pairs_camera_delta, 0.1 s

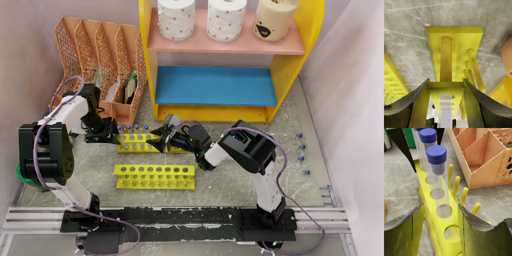R -153 32 954, -95 -29 10, 30 -79 53, 38. L -290 40 974, 10 52 85, -3 -85 52, 37. Camera 942, 4 -52 -85

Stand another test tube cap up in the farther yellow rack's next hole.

R: position x=+34 y=-1 z=-19 rotation rx=-0.3 ry=+5.0 rz=-2.9 grip=+1 | L: position x=+0 y=+0 z=+0 rotation rx=+0.0 ry=-0.1 rz=+0.1 grip=-19
